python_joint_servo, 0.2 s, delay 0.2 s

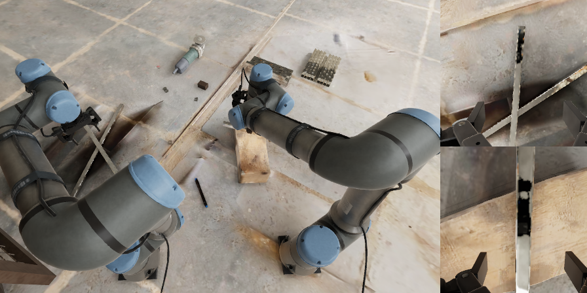R joints -60 -102 -107 -62 90 -43, 528 -158 143, 0 0 -100, 95 -30 1, 82. L joints -48 -79 -108 -84 90 179, 391 483 276, -1 -1 -100, -68 73 0, 83. Camera -115 11 1007, 53 -2 -85, -3 -100 1
right.servo_j([-1.053, -1.777, -1.860, -1.076, 1.574, -0.757])
right.gripper.move(0.082)
left.servo_j([-0.833, -1.384, -1.883, -1.464, 1.568, 3.122])
left.gripper.move(0.083)

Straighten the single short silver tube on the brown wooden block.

right.servo_j([-1.055, -1.789, -1.865, -1.063, 1.578, -0.754])
left.servo_j([-0.823, -1.381, -1.902, -1.434, 1.564, 3.217])
